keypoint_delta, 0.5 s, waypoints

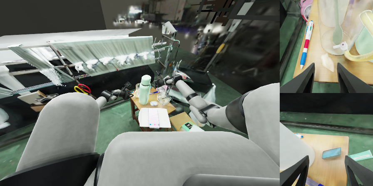R 140 482 598, -59 63 50, 75 19 64, 56. L -67 522 498, 69 56 46, 56 0 -83, 36. Base. Camera 556, 1 71 70, 100 -2 0

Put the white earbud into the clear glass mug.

R500500500497499497503501503 L520524513503500494498500502 B500500500
